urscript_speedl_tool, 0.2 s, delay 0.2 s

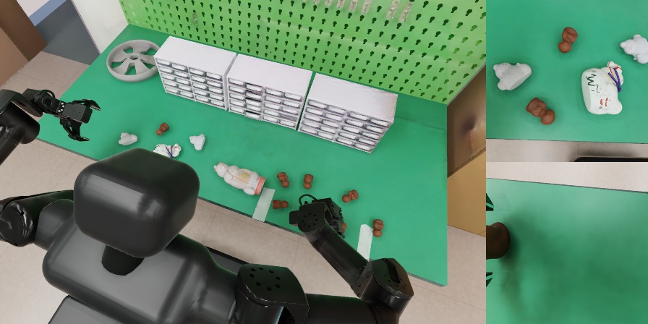R 356 1012 303, 56 83 -5, 10 -1 99, 55. L -533 811 620, 32 91 25, -28 34 -90, 107. Camera 1040, 0 87 50, 100 0 0

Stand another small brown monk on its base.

speedl(in_tool([-0.071, 0.048, -0.169, -0.11, -0.02, -0.16]), a=5) # right
rq_move(121) # right
speedl(in_tool([0.000, 0.000, 0.000, 0.00, 0.00, 0.00]), a=5) # left
rq_move(0) # left
